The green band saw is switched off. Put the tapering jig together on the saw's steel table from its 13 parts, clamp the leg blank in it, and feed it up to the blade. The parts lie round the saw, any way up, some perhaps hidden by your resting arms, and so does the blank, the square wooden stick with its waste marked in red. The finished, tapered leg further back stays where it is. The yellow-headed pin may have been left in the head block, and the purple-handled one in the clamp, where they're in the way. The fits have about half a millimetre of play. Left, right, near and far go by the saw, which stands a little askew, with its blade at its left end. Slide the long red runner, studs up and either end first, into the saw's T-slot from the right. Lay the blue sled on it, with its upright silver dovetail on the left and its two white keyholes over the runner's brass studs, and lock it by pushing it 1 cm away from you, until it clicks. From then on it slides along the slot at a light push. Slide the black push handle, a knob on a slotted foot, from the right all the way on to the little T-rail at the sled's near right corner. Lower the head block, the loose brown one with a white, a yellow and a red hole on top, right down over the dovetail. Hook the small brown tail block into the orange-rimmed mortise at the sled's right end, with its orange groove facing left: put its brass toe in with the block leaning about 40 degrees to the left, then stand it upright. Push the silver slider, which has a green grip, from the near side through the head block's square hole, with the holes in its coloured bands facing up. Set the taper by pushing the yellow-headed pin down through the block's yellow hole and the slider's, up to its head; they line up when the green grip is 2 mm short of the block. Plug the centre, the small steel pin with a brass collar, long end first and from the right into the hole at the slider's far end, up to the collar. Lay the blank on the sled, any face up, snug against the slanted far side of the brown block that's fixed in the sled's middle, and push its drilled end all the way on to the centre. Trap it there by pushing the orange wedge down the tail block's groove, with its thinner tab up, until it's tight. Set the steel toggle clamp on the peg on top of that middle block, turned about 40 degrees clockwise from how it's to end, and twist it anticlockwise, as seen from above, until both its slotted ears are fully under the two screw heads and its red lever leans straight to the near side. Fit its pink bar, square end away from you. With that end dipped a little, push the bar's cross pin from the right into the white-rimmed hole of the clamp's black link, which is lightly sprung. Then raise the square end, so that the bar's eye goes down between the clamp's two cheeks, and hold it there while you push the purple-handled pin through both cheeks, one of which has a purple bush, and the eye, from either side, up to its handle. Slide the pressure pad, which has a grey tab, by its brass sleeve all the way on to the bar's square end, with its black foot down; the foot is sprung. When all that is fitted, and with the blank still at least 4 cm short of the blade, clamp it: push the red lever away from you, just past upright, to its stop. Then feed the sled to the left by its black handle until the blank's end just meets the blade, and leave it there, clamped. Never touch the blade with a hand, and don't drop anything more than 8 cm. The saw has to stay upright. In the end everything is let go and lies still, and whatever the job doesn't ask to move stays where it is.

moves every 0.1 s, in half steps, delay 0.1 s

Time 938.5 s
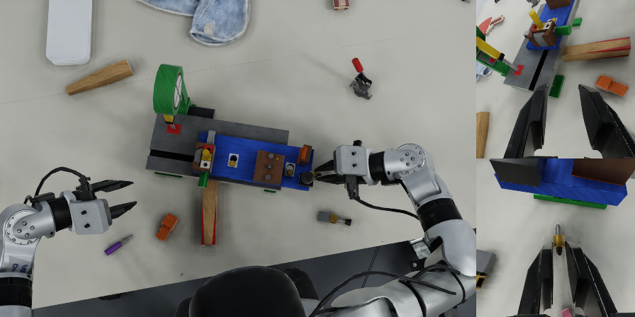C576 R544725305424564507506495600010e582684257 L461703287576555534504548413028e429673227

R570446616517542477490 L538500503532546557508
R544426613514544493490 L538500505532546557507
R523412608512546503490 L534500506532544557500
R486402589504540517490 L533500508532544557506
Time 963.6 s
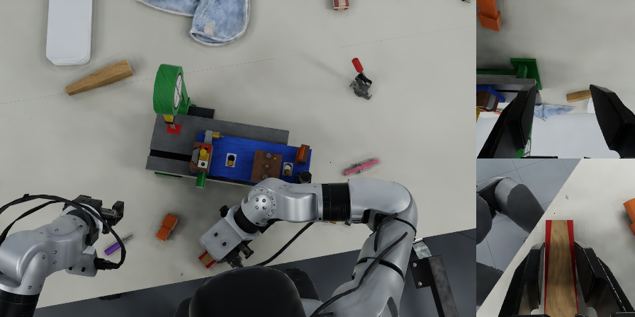C576 R491728263447571455435500576026e560685277 L447708283509586550401501516051e429665224

R502492498
R502484498
R502476500
R500468502
R496438509500506502490
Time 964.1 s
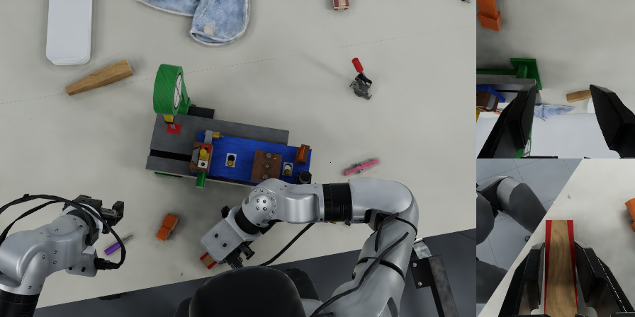C576 R491726263448572455436501576026e560683278 L447708283509586550401501516051e429665224

R498412516500514502490
R502384535502524502490
R505372548502530502490
R509376576501540504490
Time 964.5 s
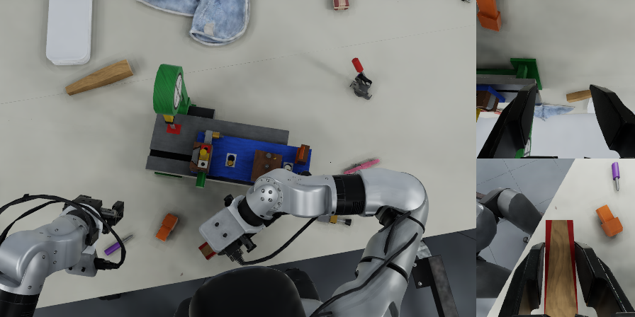C576 R492709269443574464446500584026e562675279 L447708283509586550401501516051e429665224

R512386591501548504490
R515410614499560506490
R516426629498566508490
R519458642498572508490
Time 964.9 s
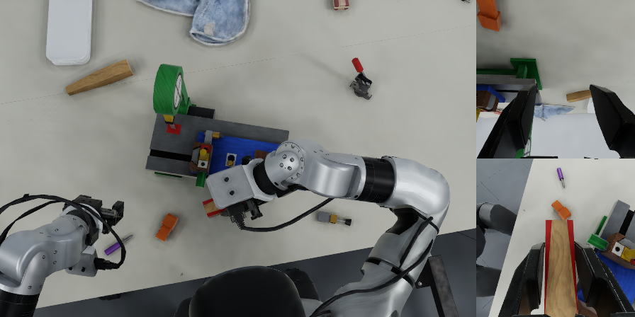C576 R496695287434574484475499597026e565667278 L447708283509586550401501516051e429665224

R522476648500574508490e495508503
R524508629498566508490e493526503
R524532610501556506490
R518534576503538505490
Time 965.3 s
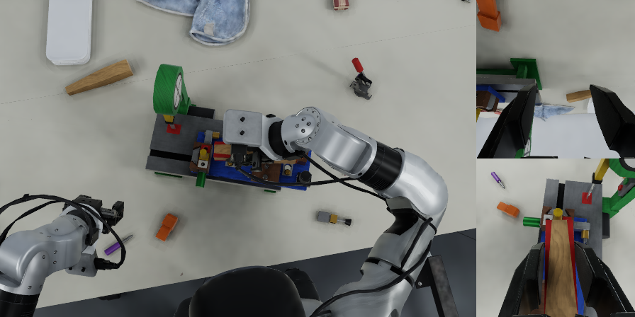C576 R501698307432573509515502599026e565669278 L447708283509586550401501516051e429665224

R508524547505522505490
R502504527507510506490
R504502517505506503490
R505502513502506500490
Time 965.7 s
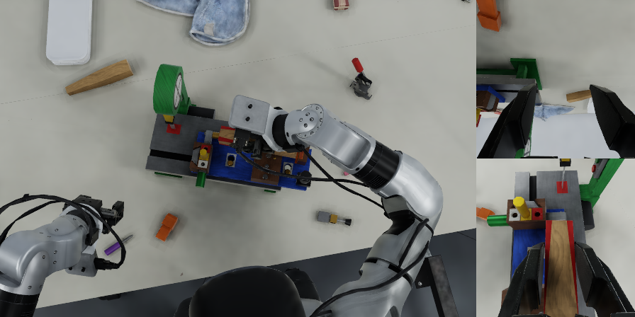C576 R502703312432572515524502597026e565673278 L447708283509586550401501516051e429665224

R498490508
R500490508
R500490508
R498490508
R499490506
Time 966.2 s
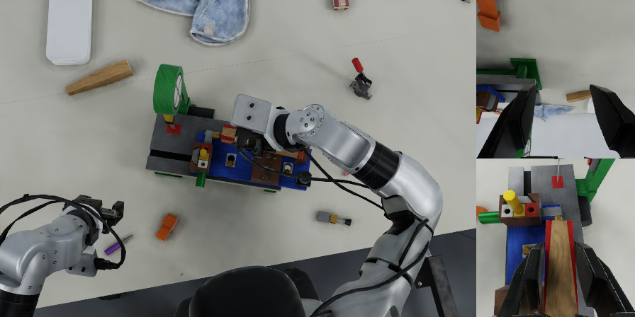C576 R502702313432572516525502597026e565673278 L447708283509586550401501516051e429665224

R497490503
R498492502
R498494502
hold
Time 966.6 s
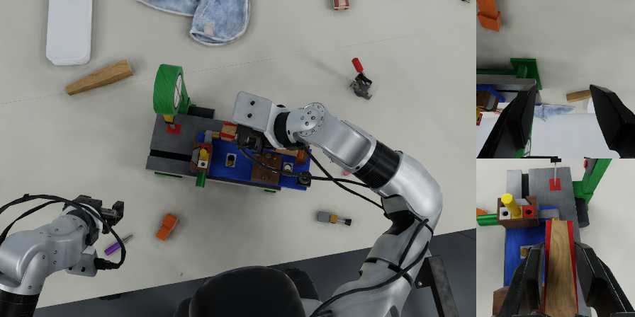C576 R502702313432571517525501597026e565673278 L447708283509586550401501516051e429665224

hold
hold
hold
R500504500502500502490
R500508500503498505490
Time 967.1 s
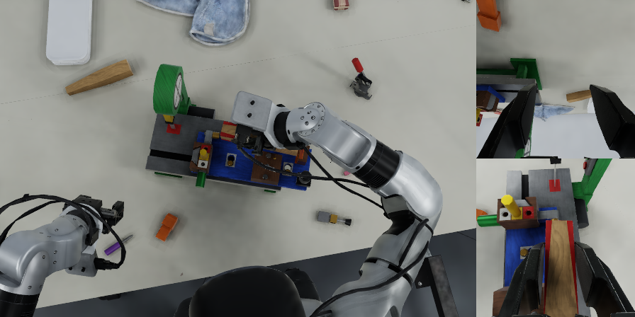C576 R502701313431571517525501597026e565673278 L447708283509586550401501516051e429665224

R500512498503498507490
R504514501503500505490
R502508502
R502504502
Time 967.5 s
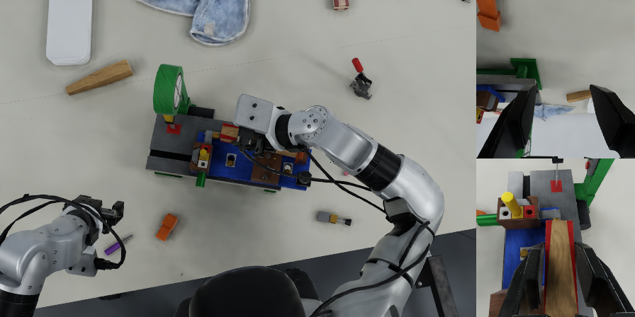C576 R502703313429568517524501597026e566675277 L447708283509586550401501516051e429665224

R504502501
R504504501
R502504500
R502504500
R502504498
R502504498
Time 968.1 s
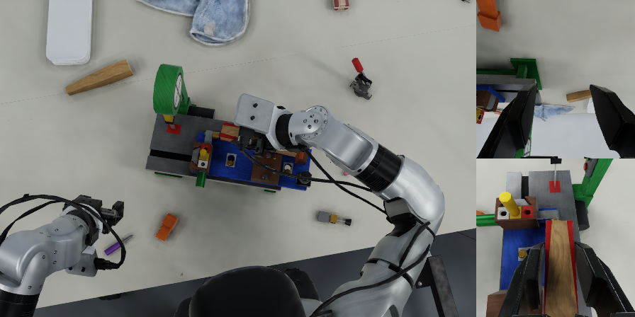C576 R502703313429568518524500597026e567675277 L447708283509586550401501516051e429665224

hold
hold
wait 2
R504502499
R506504499
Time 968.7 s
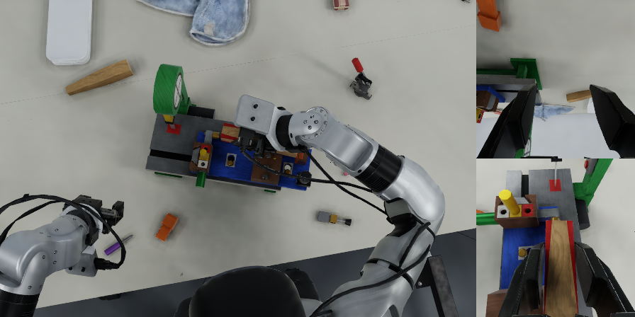C576 R503704313429568518525500597026e567675277 L447708283509586550401501516051e429665224

R506506499
R502506498500498500490
R500510498
R500512498
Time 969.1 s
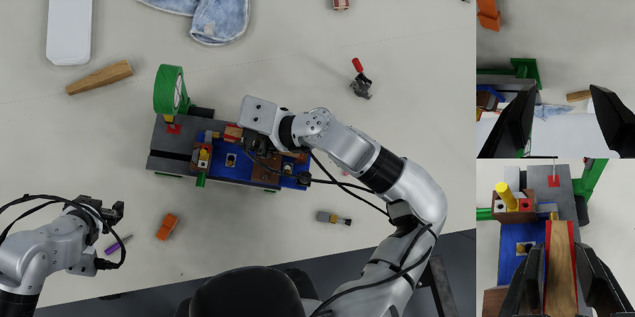C576 R503704313429568518525500597026e568676276 L447708283509586550401501516051e429665224

R499514496
R499514496
R499516496
R497518495
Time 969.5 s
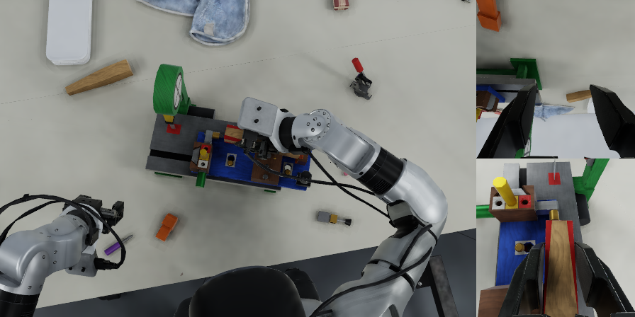C576 R504706313429568518524500597026e568676276 L447708283509586550401501516051e429665224

R497518495
R497518495
R498512498
R498508498
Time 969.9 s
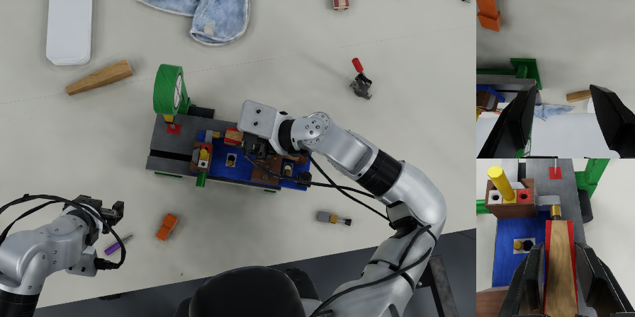C576 R504708313429568518524500597026e568677275 L447708283509586550401501516051e429665224

R498506498
R498506498
R498506498
R498506498
R499504496
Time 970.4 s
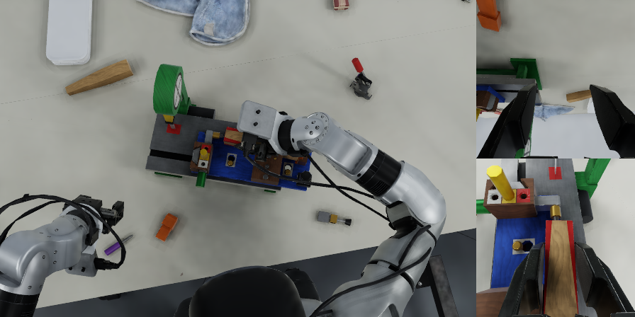C576 R503708313429568518524500597026e568678275 L447708283509586550401501516051e429665224

R499504496
R499504496
R501504496
R501504496
R501504496
R500504498
R499504496498500498505
R497502493
R494502492
R491502496
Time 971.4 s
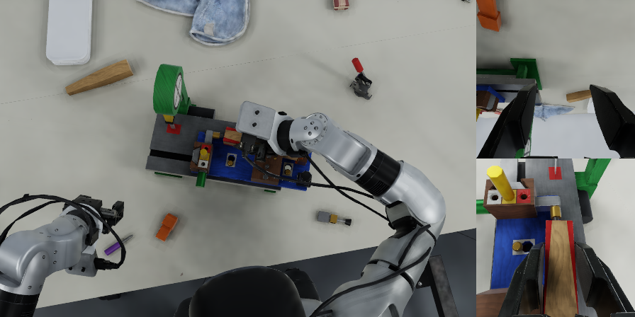C576 R503708313430569519525498597026e567678276 L447708283509586550401501516051e429665224

R488502497
R488504497
R490502500
R489502502
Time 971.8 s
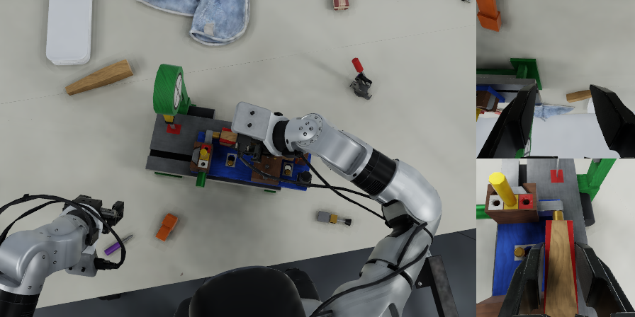C576 R501708313430569518524499597026e566678276 L447708283509586550401501516051e429665224

R492502500
R496502499
hold
hold
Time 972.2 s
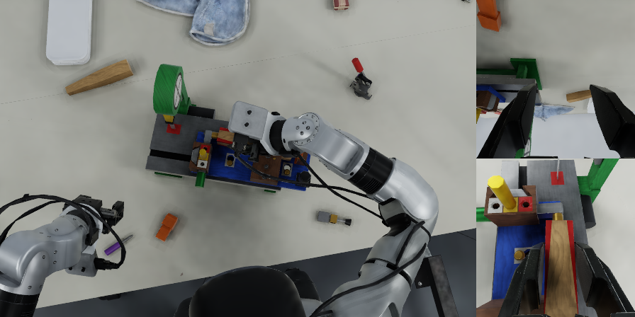C576 R500708313430569518524499597026e565678277 L447708283509586550401501516051e429665224

hold
R498502500498500500518 L521514490498508500500
R498502500498500500518 L543526481494514501500
R504484501501500504511 L573540469491526502500
R514472503 L593550460487536501500
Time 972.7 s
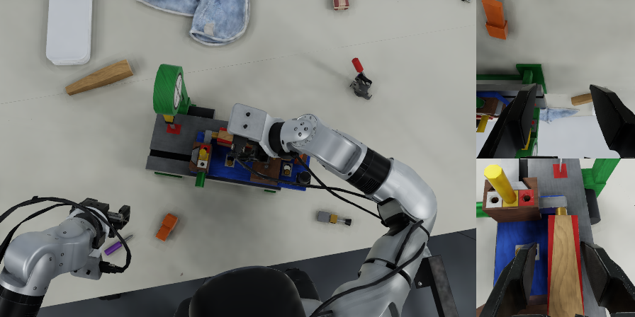C576 R501710312431571517525501597043e566678277 L453711281511587547403500524051e429667225

R517468498 L591558459487538501500
R519468496 L582560463489538502500
R516448504505504507500 L556556478493526503483
R513428515508508510500 L537548492497516505483
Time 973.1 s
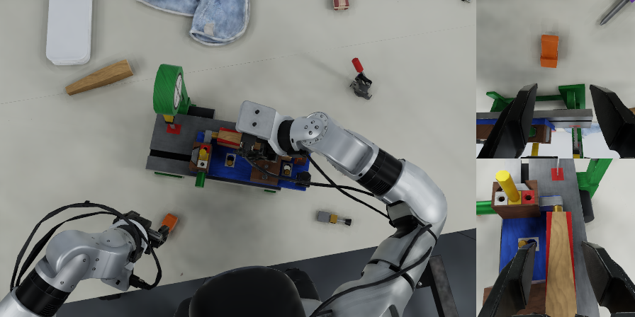C576 R505705312430569518525500597043e569675275 L468721275521590538410502544043e429674230

R511396525521512517500 L515530497497508503491
R511372533532514524500 L507514497
R522364532538518529500 L498504498
R530362531540520532500 L501504496
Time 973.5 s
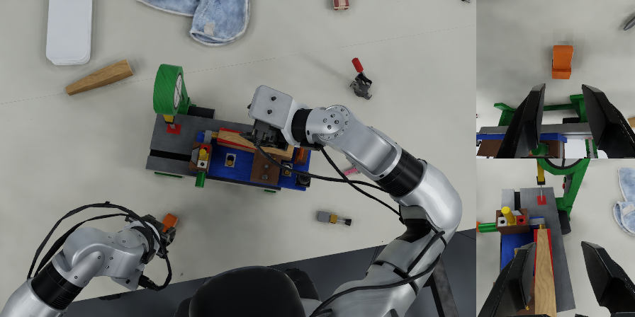C576 R508687317426558534534490593043e573671272 L470724275521590537412501547035e430678233

R556378525538524533500 L503504497
R579394522531526534500 L501502496
R597440514515524524500 L503502497
R603472507504518517500e545494428
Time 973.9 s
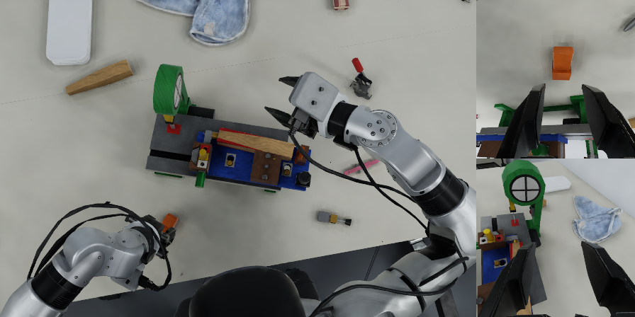C576 R523674320426541554552483584043e581668263 L470724275521591537412501547035e430678233

R596514493490508506500e533498438
R593532488484504498500
R584546480481498492500
R580562473476494490500
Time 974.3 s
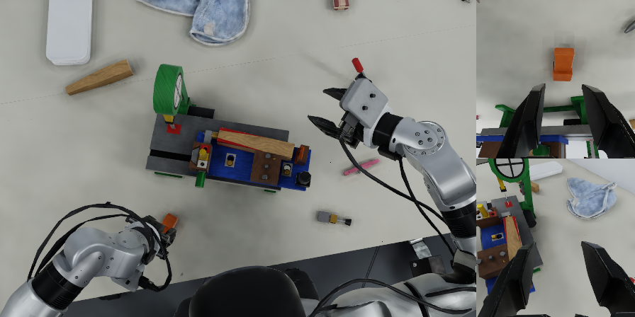C576 R539685317428549549555497584043e587668253 L470724275521591536412501547035e430678233

R572572463474492488500
R569580456472490488500
R557578458478492489500
R548572462483492492500
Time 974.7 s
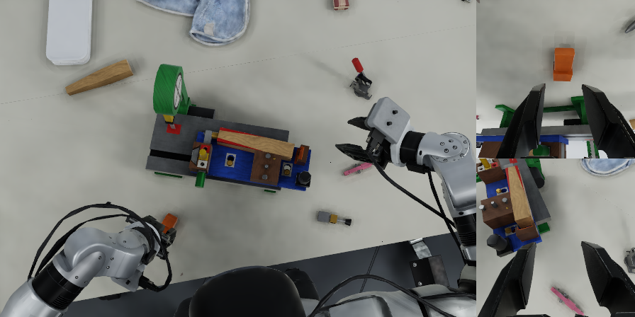C576 R551700309429561534550510586043e588670248 L470724275521591537412501547035e430678233

R528544478493496494500
R514518493
R504502499
hold
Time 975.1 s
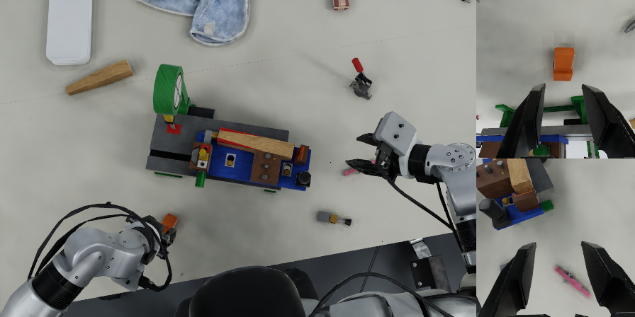C576 R554705306429563531549513586043e589672246 L470724275521591537412501547035e430678233

hold
R503498503
R503498503
hold
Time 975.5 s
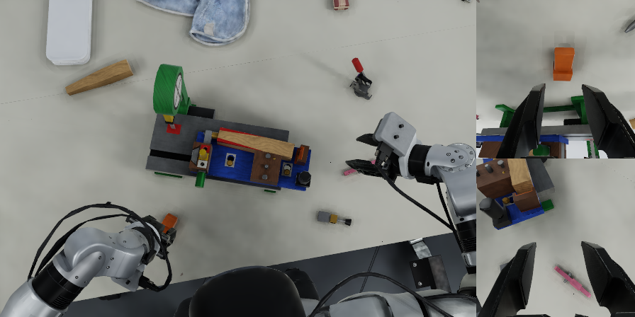C576 R554705306429563531549512586043e589672246 L470724275521591537412501547035e430678233

L503512505504498499500
L506520510506498499500
L504522517510496500500
L502514517508496500500
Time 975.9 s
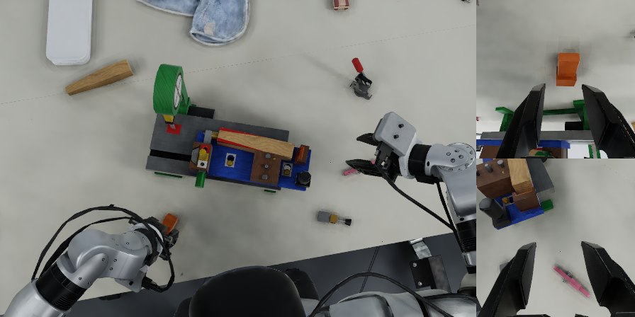C576 R554705306430564531549512586043e589672246 L471727276522590539412501547035e431680232

L500514510
L500514508
L500514508
L500514508
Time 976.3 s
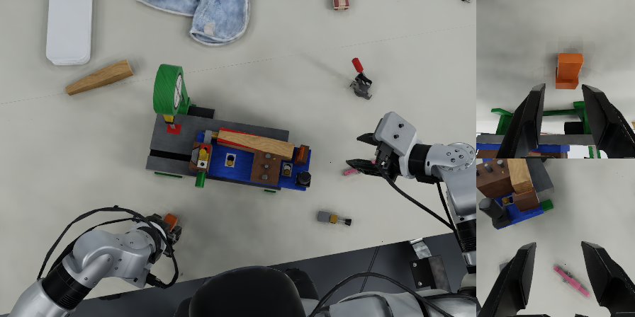C576 R554705306430564531549512586043e589672246 L472729277522589540411501546035e431683233

L498516508
L498514508
L499510506500500500465
L497504503500500500465
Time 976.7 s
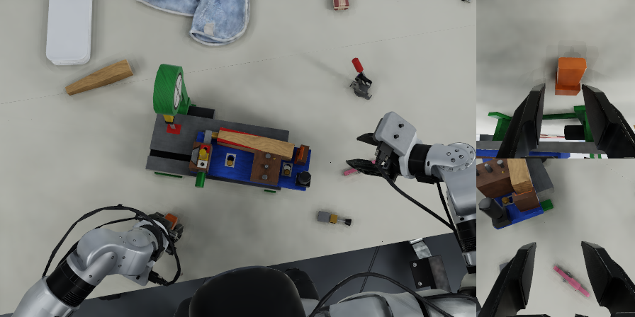C576 R554705306430564531549512586043e589672246 L472731278522589540411501546022e432684233

L497502503500500500479
L498502502500498502479
L496502501502498502479
hold
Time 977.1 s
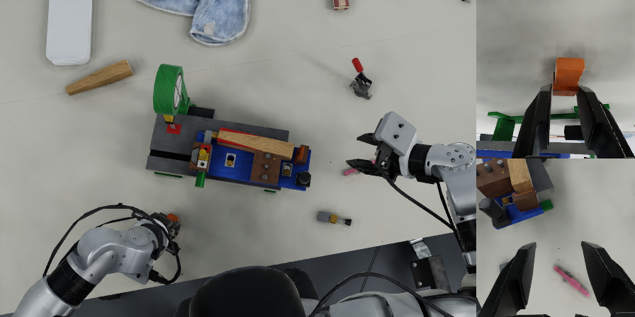C576 R554705306430564531549512586043e589672246 L472731278522589540411501546021e432684234

hold
hold
hold
R485480484504494501500 L498492498
R470458469508488500500 L498484498
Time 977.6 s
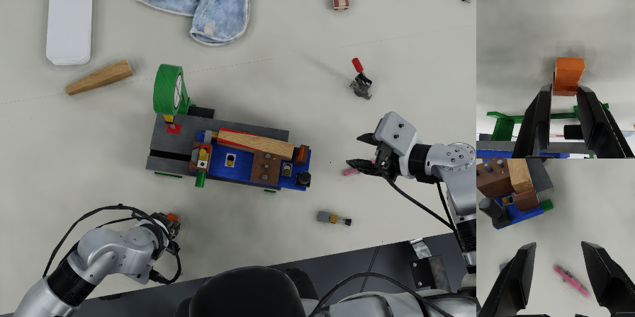C576 R554705306430564531549511586043e589671245 L472731278521589541411500546021e432684234

R442446450522468501500 L500476498
R419436443536454504500 L508470502
R411456441544444506500 L514462503491492484490
R415478442545442502500 L522454501484484470490
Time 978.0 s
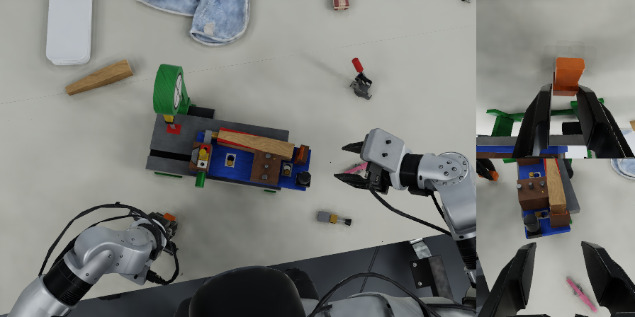C576 R542695297423558525528496596043e590672242 L472727278521589540411501545021e431681234

R418500445545440502495 L531456501474470453490
R418512445543438501495 L538458503470464444490
R418524446542438503491 L539464507467460439490
R418534446540440503494 L539466507465460439490
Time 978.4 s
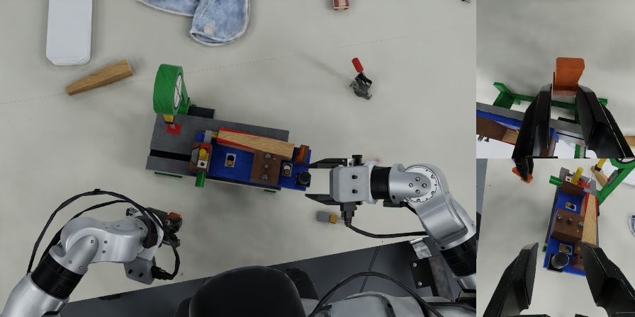C576 R528695288416553511491468594036e589676243 L476722278539587530409533524021e431679234

R418546446536444502500 L539470507465460439490
R420554447533446501500 L539474507465458437490
R434554454522460501500 L539474507465458437490
R449552462513472499500 L539474511467458437490
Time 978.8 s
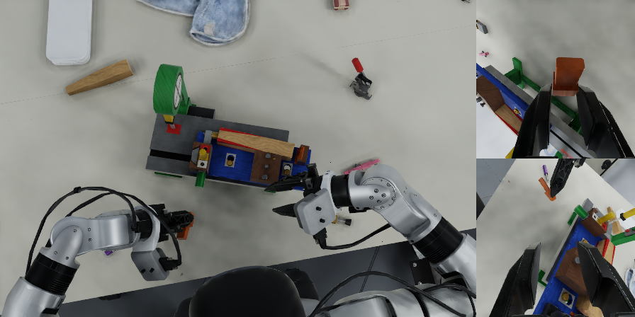C576 R514701281414551496465447577033e586682250 L482719278561576523424564492021e431680233

R473534475502486498500 L540472513467460439490
R485516484500492500500 L540474513467460439490
R494506490 L540476513467458437490
R494500492 L538478513467458437490
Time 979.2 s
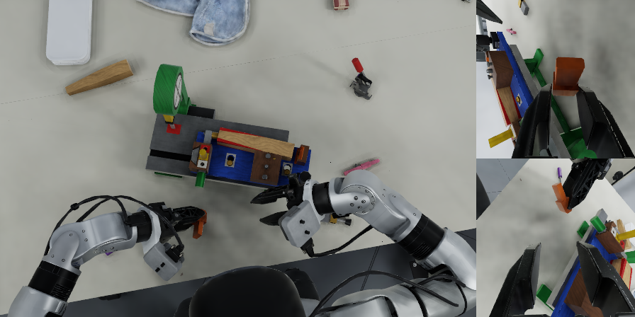C576 R511705279416553493460446574033e584685252 L488717278578557526455580460021e431684230

R494498492 L540478515467458439490
R494498492 L542478516467460439490
R493498494 L542482514467460439490e518548473
R495498495 L542484514467458439490e525552471
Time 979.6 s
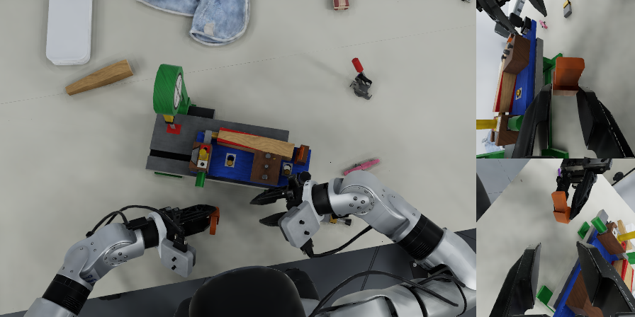C576 R511705279415552492460446574033e584686252 L495717279586535537496577436021e434691225

L541486518470460442490
L541490519473462447490
L540500515477472458490
L539506511481478467490
